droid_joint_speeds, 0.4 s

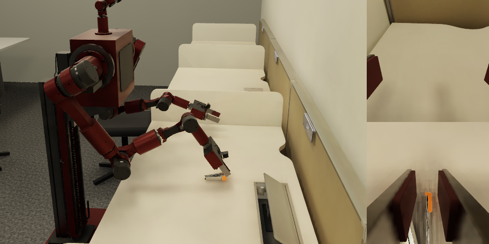R joints 119 -106 -101 -83 -14 80 7, 529 -110 41, 57 6 -82, 10 -99 0, 18. L joints -64 -91 106 -130 25 38 -18, 472 416 99, 93 -1 -36, -1 -100 2, 92. Camera 516 -1778 871, -10 93 -34, 99 10 0

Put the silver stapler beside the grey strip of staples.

[-0.03, 0.01, -0.01, 0.01, 0.00, -0.04, 0.01, 0.81, 0.00, 0.00, 0.00, 0.00, 0.00, 0.00, 0.00, 0.00]
